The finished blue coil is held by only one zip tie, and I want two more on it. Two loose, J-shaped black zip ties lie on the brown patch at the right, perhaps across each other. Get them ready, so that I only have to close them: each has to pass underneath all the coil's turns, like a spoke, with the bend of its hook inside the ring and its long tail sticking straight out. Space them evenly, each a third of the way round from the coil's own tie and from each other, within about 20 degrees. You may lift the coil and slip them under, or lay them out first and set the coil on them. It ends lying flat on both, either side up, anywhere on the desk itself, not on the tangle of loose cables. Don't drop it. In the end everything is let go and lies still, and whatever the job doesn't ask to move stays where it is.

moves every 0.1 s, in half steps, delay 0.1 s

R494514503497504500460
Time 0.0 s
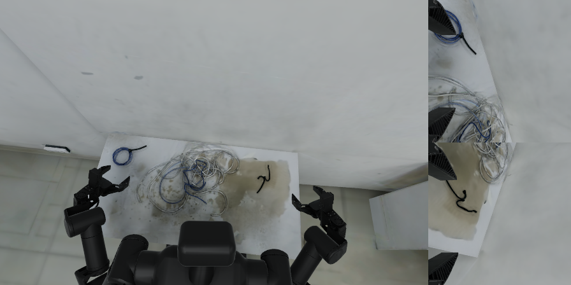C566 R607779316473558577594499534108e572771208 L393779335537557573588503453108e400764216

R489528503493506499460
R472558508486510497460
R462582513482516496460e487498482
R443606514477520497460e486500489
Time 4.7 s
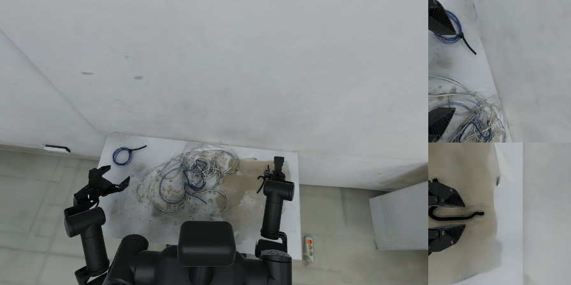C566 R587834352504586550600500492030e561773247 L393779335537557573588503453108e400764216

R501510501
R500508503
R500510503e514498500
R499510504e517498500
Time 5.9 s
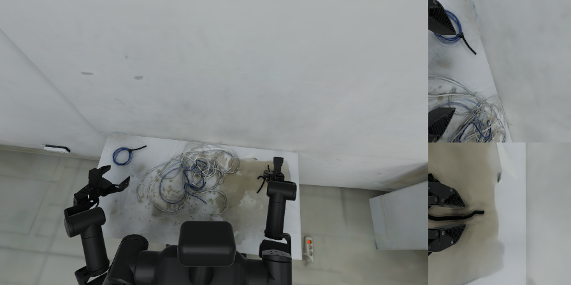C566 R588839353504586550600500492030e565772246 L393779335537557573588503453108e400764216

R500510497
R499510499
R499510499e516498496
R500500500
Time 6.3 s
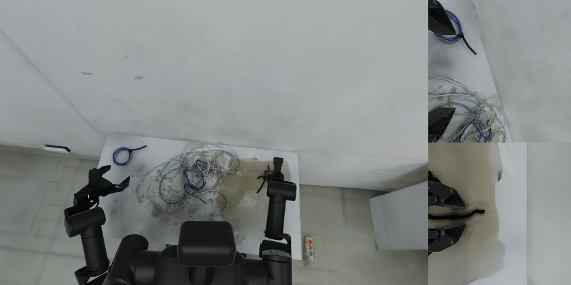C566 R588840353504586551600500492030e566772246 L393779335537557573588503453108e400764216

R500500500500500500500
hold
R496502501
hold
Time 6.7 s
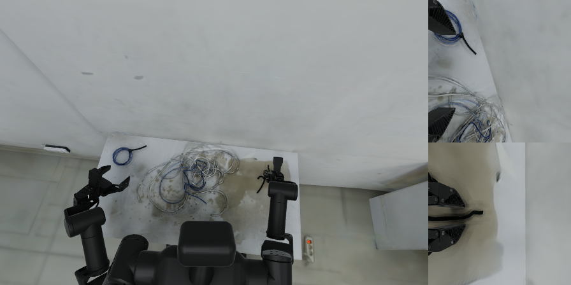C566 R588840354504586551600500492030e567772246 L393779335537557573588503453108e400764216

hold
hold
hold
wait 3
R500500497500500500471
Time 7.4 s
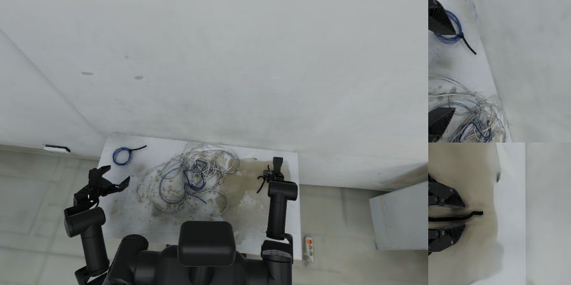C566 R587840354504586551600500492029e567772246 L393779335537557573588503453108e400764216

R500498497500500500471
R501500499500500500480
R501500499500500500495
hold
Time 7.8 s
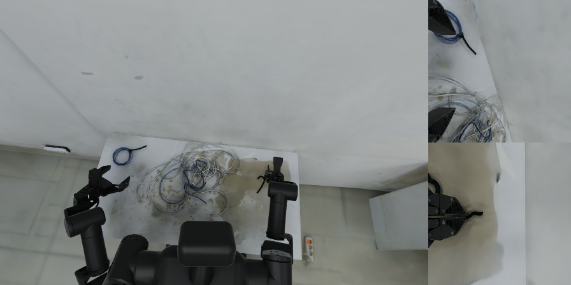C566 R587840354504586551600500492005e567772246 L393779335537557573588503453108e400764216

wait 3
R500486500
R500470500
R475450489500484500496
R448438473503468500496
R418460449501450499496
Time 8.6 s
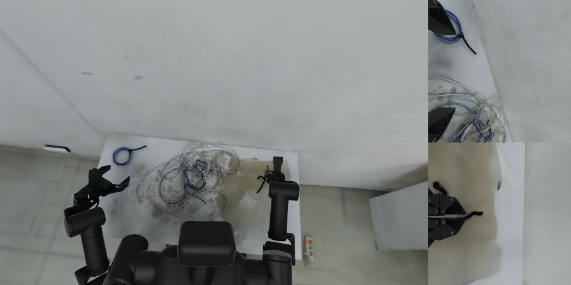C566 R584833351499586551600501499005e571771244 L393779335537557573588503453108e400764216

R397488430500438497496
R395502426500436497496
R400504428499438499496e578464453
R412504435499444499496e568462472
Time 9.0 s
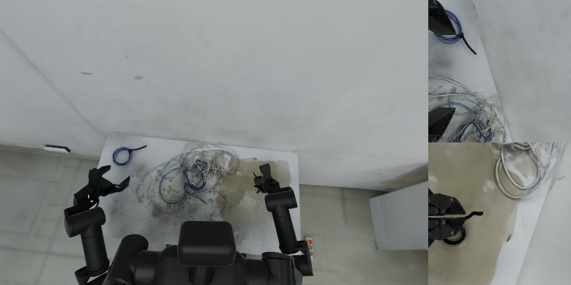C566 R564829339478586547592501540005e584768232 L393779335537557573588503453108e400764216

R420502442500450497496
R425508448500456497496
R434512453500460500496
R451524465500470500496
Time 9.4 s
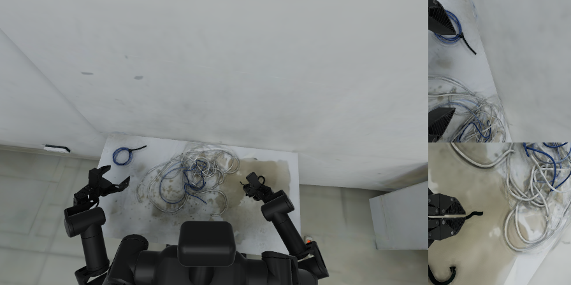C566 R548830328465586537572500569005e595762229 L393779335537557573588503453108e400764216

R463534474499478499496
R479538484499488499496
R493534496
R497524500
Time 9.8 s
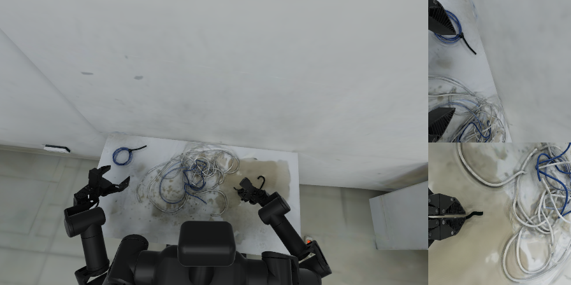C566 R542836323461586532563500578005e596760229 L393779335537557573588503453108e400764216

R494518497
R496508501
R497502500
R496498501
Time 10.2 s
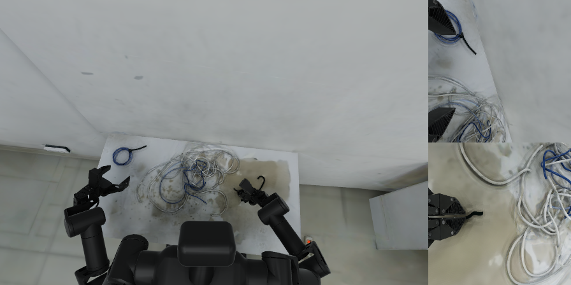C566 R542840323461586532563500578005e596761228 L393779335537557573588503453108e400764216

R496498501
R496498501
R496498501
R496498501
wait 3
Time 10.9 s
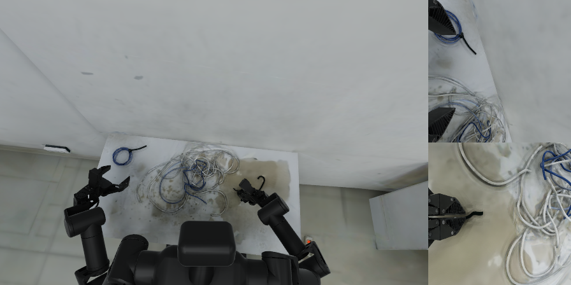C566 R541839323461586532563500578005e596761228 L393779335537557573588503453108e400764216

hold
R499500501500498500524 L497504503500496500460
R499500501500498500524 L493510504497492500460
R503486500499500501520 L491520508497484500460
R504470499499500501507 L487524513496480501460
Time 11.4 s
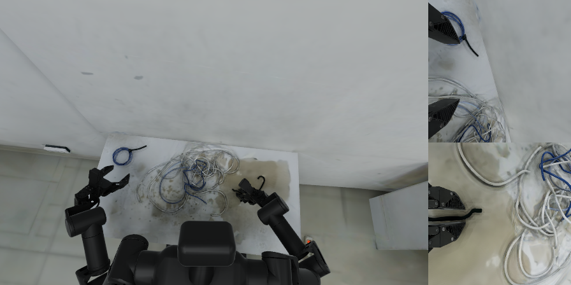C566 R541839323460586532562500578024e596760230 L392781336533558574591503458080e401765216

R517454506496482493500 L484536516493472501470
R528448509490464484500 L476542521493464501480
R547458524492450475500 L479548524493462499490
R551474526492442469500 L476550527492458500500
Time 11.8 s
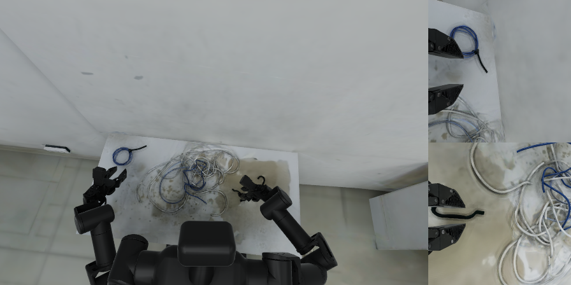C566 R544831323461590519547502588027e602754237 L386789339513563577598503481044e407769220

R557490526493442467500 L476554527490456499500
R554494526496442467500 L480554528490458496500
R555498521499442467500 L479554530492458494500
R552498521500442469500 L477552531493458496500
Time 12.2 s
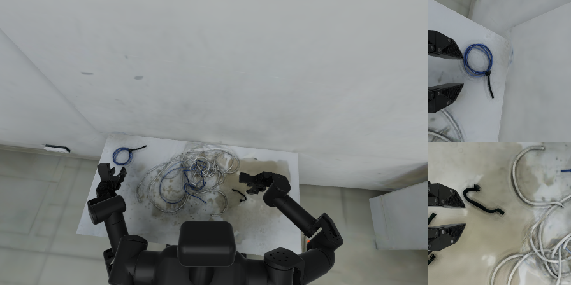C566 R553829327478598502505500600027e606743252 L379801343488569572599503513042e417774232

R555500521504442467500 L477552528493458493500e561510575
R554500523507442467500 L479550530493458493500e558502578
R552500518510442470500 L476546524493462493500
R554500520511442472500 L483542525494466492500
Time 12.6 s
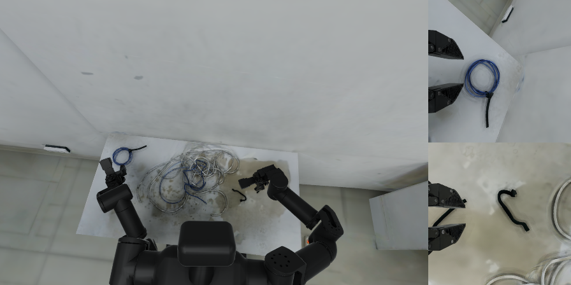C566 R563829332500600501461499592027e607738259 L372812348469574560590503543042e429776246

R554500517514446475500e513486493 L479536521497468494500
R548498517517450477500e516486484 L479534516497472494500
R541502510516458482500 L482532510496476496500
R534502509513462484500 L486526514497480494500
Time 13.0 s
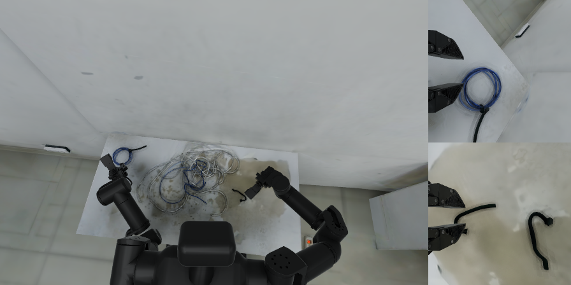C566 R572828336515597517429499570027e609734258 L368820352459577550578501562042e432775255

R528500506511470489500 L489522511497484494500
R525498506510476493500 L491516508499486496500
R517500503506484494500 L496512507500490497500
R514500503504490496500 L497508503499494499500
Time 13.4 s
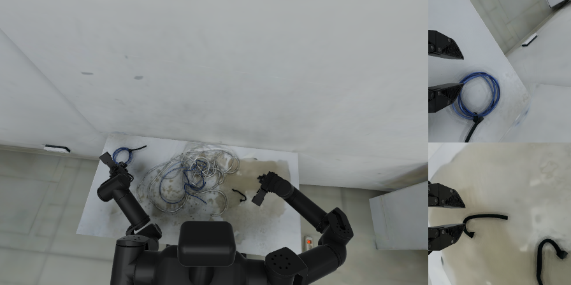C566 R577828338517594528415499553027e612731255 L366824353456579544571500571042e432774259

R506500500 L500504503e489500497
R508500497 L501500504e489502494
R504500499 L494502497
R504500499
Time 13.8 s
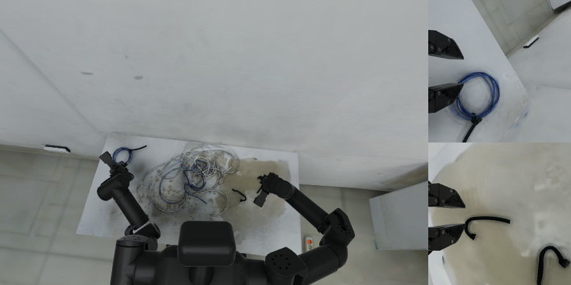C566 R577828338517594530414499550027e612731255 L366824354456579543569500572042e431773260

R504500499
R504500499
hold
hold
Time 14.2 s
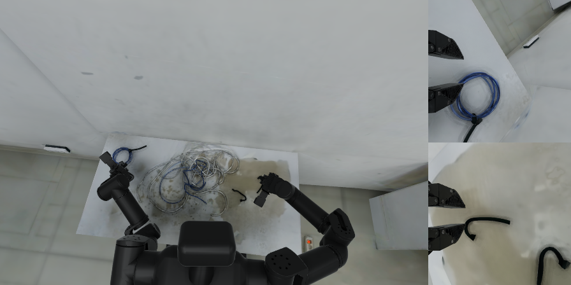C566 R578828338517594530414499550027e613731255 L366824354456579542570500572042e431773260

hold
R497506494 L493506507
R493514490 L484510516
R486528483 L472520534
R480536480 L462526547e443482523
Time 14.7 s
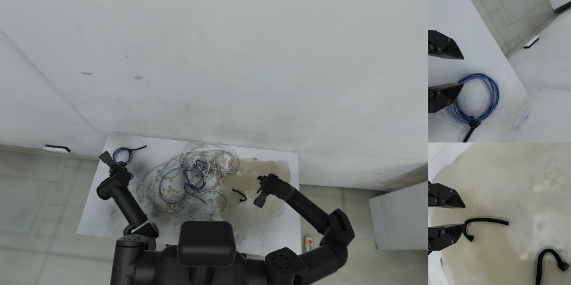C566 R578830337518594530414500551027e612731254 L363827356456579542569501572042e428773261

R479538482 L465534541e442482518
R483534486 L467540530
R490528490499498501500 L486538523
R493524493 L490532516
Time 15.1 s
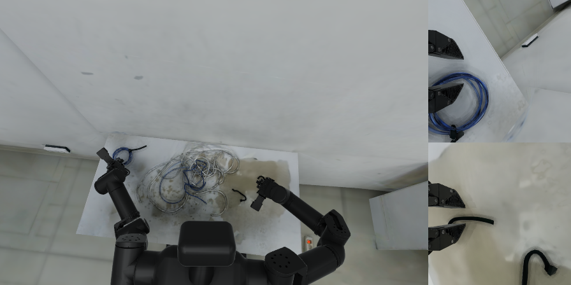C566 R575836334517594530413500550027e611734254 L356834363455579542569501572042e419769265

R496518496 L494522508
R494512497 L497514506
R496506499 L500504506e486498494
R497504500 L500498506e487498493
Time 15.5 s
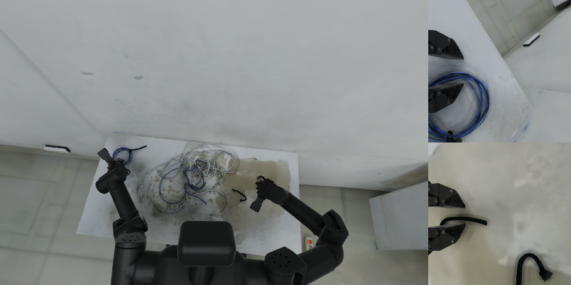C566 R574839334517594530413500549027e610735254 L355838365456579542569500572042e418768266

hold
hold
hold
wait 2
R500500500500500500473 L500500500500500500460
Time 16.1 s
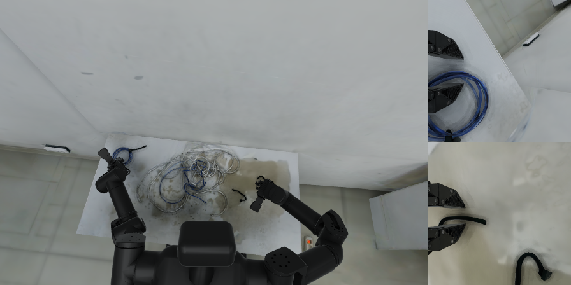C566 R574840334517594530413500550027e610736254 L355838365456579542569500572042e416768266

R500500500500500500473 L500500500500500500460
R500500500500500500482 L500500500500500500468
R500500500500500500494 L500500500500500500487
R500500500500500500495 L500500500500500500487
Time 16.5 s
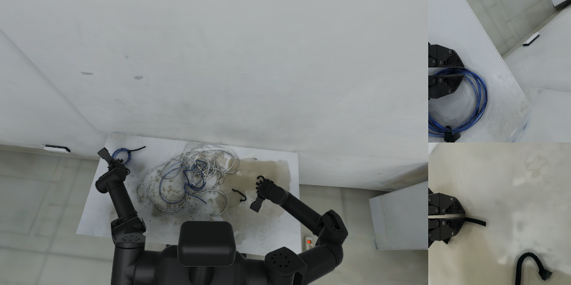C566 R574840334517594530413500550007e610735254 L355838365456579542569500572013e416768266

R500500500500500500495 L500500500500500500487
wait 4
R500482500500498500495 L501492499
R499466499500496500495 L504486496503500500490
R500458497501474499495 L508470494
R497458494501452499495 L513462487501500501490
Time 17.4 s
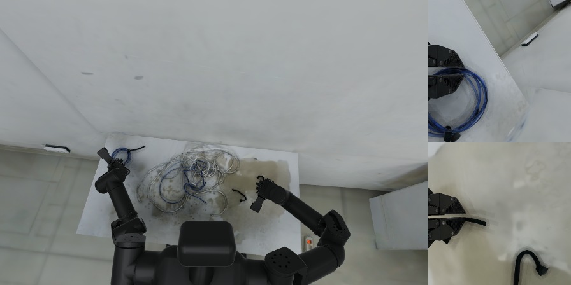C566 R573836333515594530411499545006e612733254 L356836364455579543570500572013e416768265

R499468490501440499495 L518444487504504504490e500514466
R496476490501432499495 L528438483504508504490e497516458
R499484487500432497495 L542436475504520504490
R497486489501432499495 L562432472507530504490
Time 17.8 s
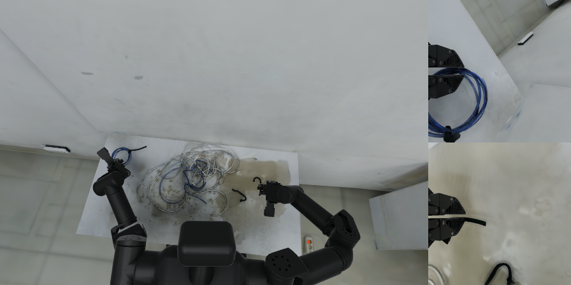C566 R570831330499594534400499499006e615726253 L361825361456577547573500568013e417771257

R497490489500432500495 L576448466506542506490
R497492486499432499495 L586462465504550504490
R494492489501432499495 L586474462503554506490e432484404
R492494486501432499495e503494497 L586482465504554504490e422470408
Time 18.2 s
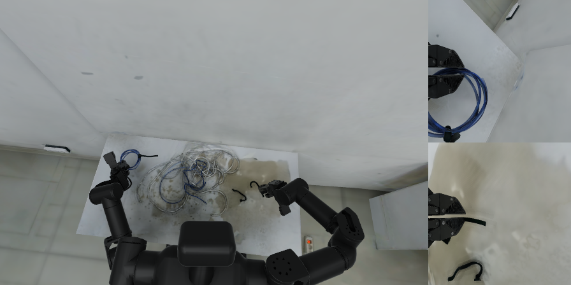C566 R568830327482594529414499449006e616722254 L378814356472573562591499542013e411772242

R493498482500432497495e501498496 L585492463501554504490
R490500482500434500495 L589492465503554503490
R492502480500436500495 L589490465503556503490
R497504483500438500495 L588494463503556503490
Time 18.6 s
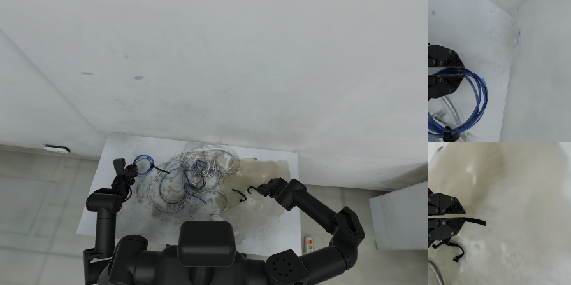C566 R566830323470594517450500413006e616721254 L396811350498571571600499503013e396764227

R497506486500442500495 L584492465503552503490
R497508489501446499495 L584494465501550501494
R494510492500454500495 L575494470501546499500
R496512493499460499495 L565494475501540499500
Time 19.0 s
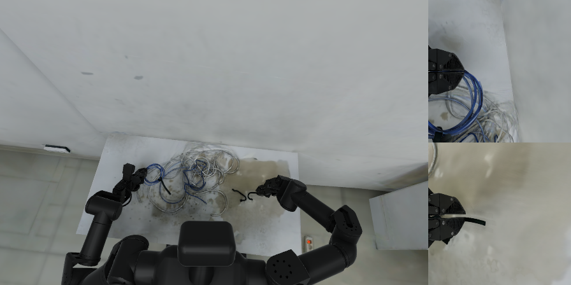C566 R565831320465594503491500400006e615721256 L413808344525568568594500466004e384753221

R497514494501464499495 L554496477503534500500e479476501
R496516496500468500495 L550494479503530500497
R499524496500480500495 L542496483500524500497
R499530501500488500495 L534496489500520500497
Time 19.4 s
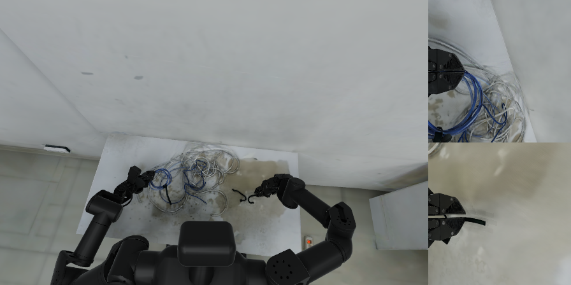C566 R564834318466594494516500401006e613723260 L424807340541567562583500445004e379748221

R501528499 L524496493501514499497
R501520499 L513498496501508499497
R500510500e497490511 L506500497
Re499488510
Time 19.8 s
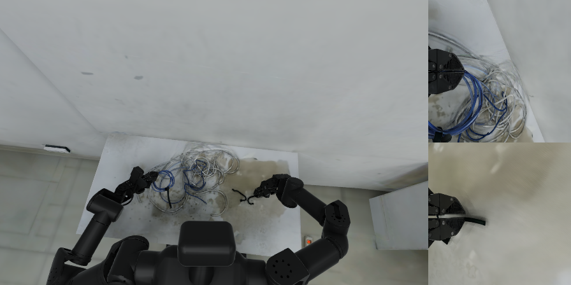C566 R564839317466594492520499402006e611725262 L428806338547567558578500438004e377746223

R503496506
R501498504
hold
hold
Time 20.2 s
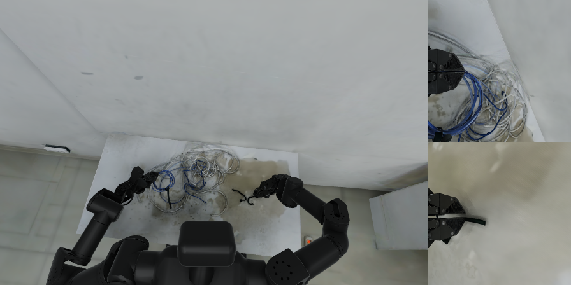C566 R564839318466594492520499402006e611724263 L428806338547567558578500437004e377745223

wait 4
R501498501500500500523 L517502497499506501497
R500498500500500500523 L534502497499512501497
R500484500500500500519 L571500497499526501497
R500470500500500500507 L599502495499536501497
R520440503 L622504495500542503497
